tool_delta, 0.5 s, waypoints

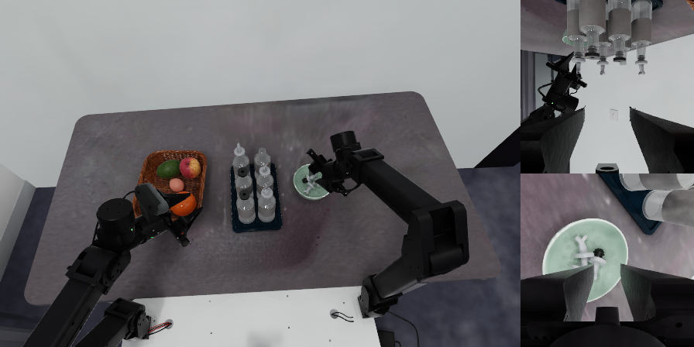R 155 805 468, -36 87 34, -65 -50 57, 28. L -174 670 317, 69 34 64, -68 0 74, 50. Camera 920, -1 86 51, 100 1 0

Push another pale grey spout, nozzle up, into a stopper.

R440488520532492564499 L500500500500500500501
